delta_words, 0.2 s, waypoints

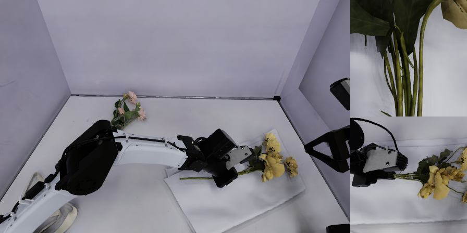R 312 302 286, -28 72 63, 92 0 40, 95. L 206 601 406, 67 72 19, 27 1 -96, 11. Camera 660, 1 65 76, 100 -2 0

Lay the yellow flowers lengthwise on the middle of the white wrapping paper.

R tipaway 0 L left 1 down 6 ccw 1 open 35
